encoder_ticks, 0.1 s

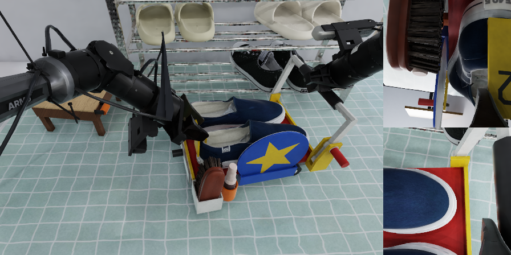R joints 5 98 -82 5 44 -8, 450 -240 205, 56 10 -82, 19 -98 1, 25. L joints -21 103 -81 -48 58 -99, 350 31 176, 8 -71 -70, 99 16 -5, 39. Camera 6 48 538, 69 0 -72, -1 -100 -1
2100,3165,1112,2109,2551,1958,25,1807,3222,1131,1504,2710,925,39

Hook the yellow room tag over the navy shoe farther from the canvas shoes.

2098,3166,1113,2107,2550,1958,26,1809,3223,1136,1505,2708,925,0
